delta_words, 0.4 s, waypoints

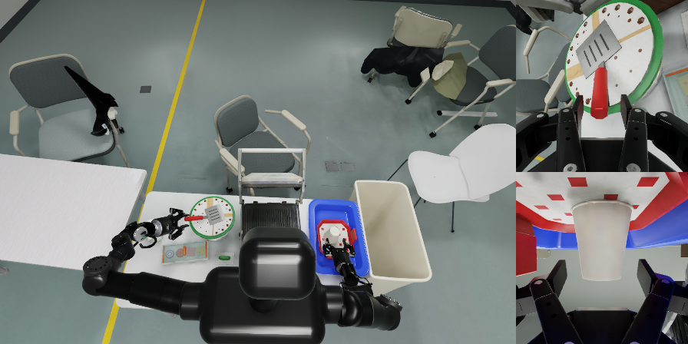R 414 1342 490, 1 41 91, -100 0 2, 78. L -296 1209 526, 52 69 50, -5 61 -79, 45. Camera 1423, 2 84 55, 100 -2 0

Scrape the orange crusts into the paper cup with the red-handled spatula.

R down 9 away 24 tipaway 0 close 1 L right 11 down 13 away 10 tipaway 0 close 1
